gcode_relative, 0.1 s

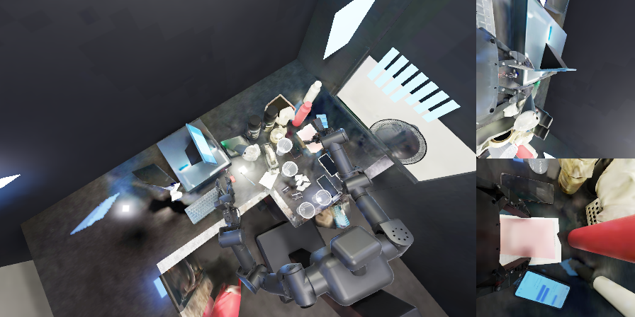R 651 -311 19, 35 6 -94, 16 -99 -1, 100. L 573 366 185, 97 -12 -22, -3 -93 36, 45. Camera 349 353 1325, 26 -10 -96, -37 -93 0

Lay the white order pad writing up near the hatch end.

T1 G91 G1 X-0.7 Y0.4 Z-2.3 A0.0 B0.2 C0.0 S88.4
T2 G91 G1 X0.0 Y0.0 Z0.0 A0.0 B0.0 C0.0 S46.4
